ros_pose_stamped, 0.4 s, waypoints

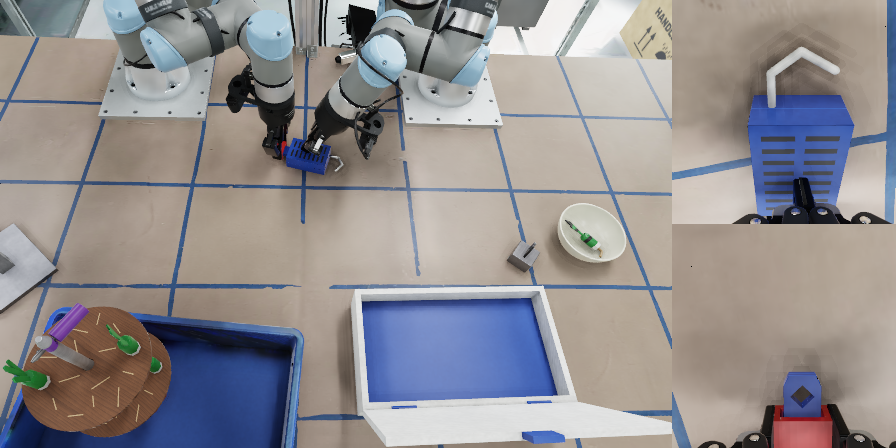R 221 -59 21, 0 -1 -100, -97 25 0, 39. L 240 5 48, -11 -41 -90, 96 -26 0, 0. Camera 878 10 813, -50 6 -86, 2 100 6
right_pose: {position: {x: 0.2212, y: -0.0586, z: 0.0213}, orientation: {x: 0.611, y: -0.792, z: 0.001, w: 0.004}}
right_gripper: {position: 0.0385}
left_pose: {position: {x: 0.2397, y: 0.0055, z: 0.0485}, orientation: {x: 0.776, y: 0.592, z: -0.174, w: 0.133}}
left_gripper: {position: 0.0000}

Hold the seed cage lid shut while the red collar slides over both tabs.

right_pose: {position: {x: 0.2220, y: -0.0530, z: 0.0213}, orientation: {x: 0.611, y: -0.792, z: 0.001, w: 0.004}}
right_gripper: {position: 0.0000}
left_pose: {position: {x: 0.2396, y: 0.0054, z: 0.0484}, orientation: {x: 0.776, y: 0.592, z: -0.174, w: 0.133}}
left_gripper: {position: 0.0001}
